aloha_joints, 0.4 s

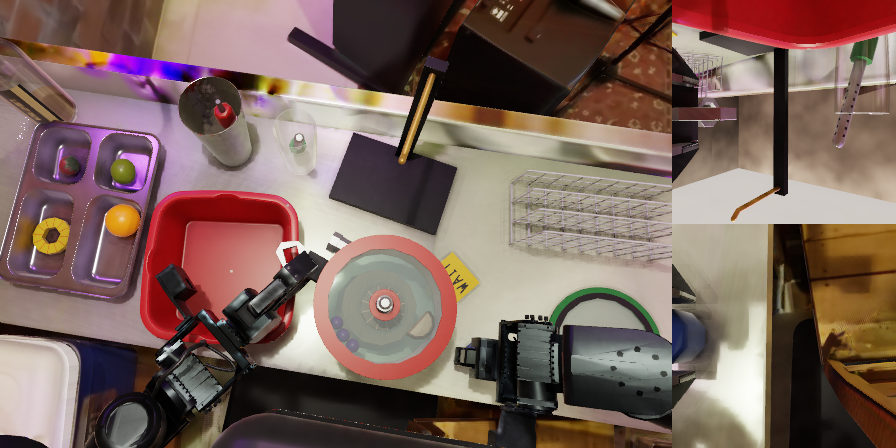R joints -64 -67 114 -134 50 -12 65, 189 -202 28, -1 0 -100, -3 100 0, 51. L joints 48 15 -4 -125 91 24 -18, 270 81 138, 80 -60 2, -1 2 100, 42. Camera 183 25 802, 22 4 -97, 17 -99 0
[0.836, 0.268, -0.062, -2.189, 1.585, 0.425, -0.313, 0.39, -1.119, -1.176, 1.988, -2.345, 0.864, -0.201, 1.127, 0.48]

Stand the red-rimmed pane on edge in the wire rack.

[0.840, 0.266, -0.060, -2.190, 1.579, 0.421, -0.300, 0.00, -1.264, -1.445, 1.885, -2.364, 0.755, -0.528, 0.753, 0.43]
